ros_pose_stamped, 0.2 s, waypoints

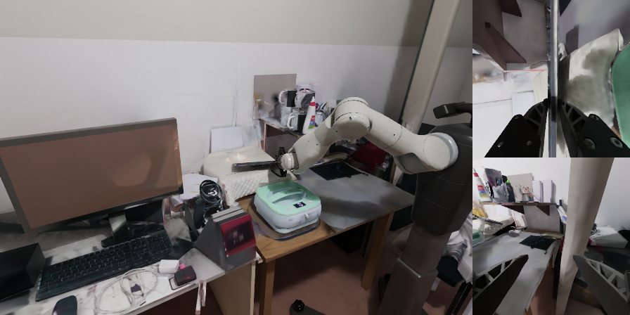R 250 -408 258, 90 35 -26, 36 -93 1, 82. L 530 442 215, 88 -18 -44, -43 9 -90, 14. Camera -473 1065 744, 85 -34 -40, -37 -93 0
right_pose: {position: {x: 0.2503, y: -0.4083, z: 0.2580}, orientation: {x: -0.781, y: -0.148, z: -0.597, w: 0.108}}
right_gripper: {position: 0.0824}
left_pose: {position: {x: 0.5301, y: 0.4416, z: 0.2146}, orientation: {x: -0.538, y: 0.656, z: -0.409, w: 0.335}}
left_gripper: {position: 0.0137}

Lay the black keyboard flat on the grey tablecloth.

left_pose: {position: {x: 0.5240, y: 0.4306, z: 0.2373}, orientation: {x: -0.541, y: 0.654, z: -0.408, w: 0.337}}
left_gripper: {position: 0.0000}
